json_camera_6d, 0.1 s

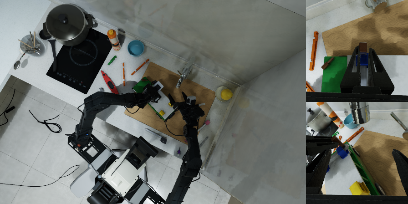R 136 -41 1289, -41 -83 37, 81 -15 56, 93. L 30 -86 1305, 50 -48 72, 68 74 3, 10. Camera 1458, 1 -16 -99
{"right": {"position": [0.136, -0.041, 1.289], "rotation": [0.408, -0.536, -0.739, 0.815, -0.151, 0.560], "gripper": 0.093}, "left": {"position": [0.030, -0.086, 1.305], "rotation": [0.544, -0.475, -0.692, 0.676, 0.736, 0.027], "gripper": 0.010}}

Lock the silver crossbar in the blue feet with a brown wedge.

{"right": {"position": [0.136, -0.041, 1.289], "rotation": [0.408, -0.536, -0.739, 0.815, -0.151, 0.559], "gripper": 0.093}, "left": {"position": [0.032, -0.084, 1.309], "rotation": [0.549, -0.471, -0.691, 0.673, 0.739, 0.032], "gripper": 0.000}}
